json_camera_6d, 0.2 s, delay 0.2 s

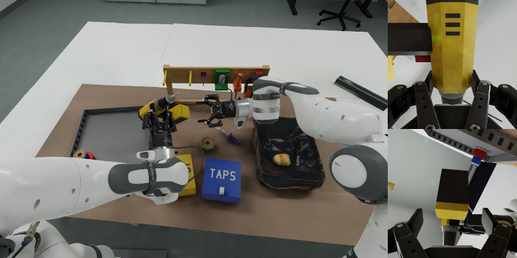R 15 -73 863, -100 10 0, 9 97 -23, 80. L -135 -84 756, -14 -95 28, -69 -11 -72, 55. Camera 866, -1 -58 -81
{"right": {"position": [0.015, -0.073, 0.863], "rotation": [0.022, 0.227, 0.974, 0.093, 0.969, -0.228], "gripper": 0.080}, "left": {"position": [-0.135, -0.084, 0.756], "rotation": [-0.712, 0.293, 0.638, -0.688, -0.114, -0.716], "gripper": 0.055}}

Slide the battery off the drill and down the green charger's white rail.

{"right": {"position": [0.014, -0.076, 0.862], "rotation": [0.026, 0.220, 0.975, 0.074, 0.972, -0.221], "gripper": 0.080}, "left": {"position": [-0.135, -0.084, 0.756], "rotation": [-0.713, 0.295, 0.637, -0.688, -0.114, -0.717], "gripper": 0.014}}
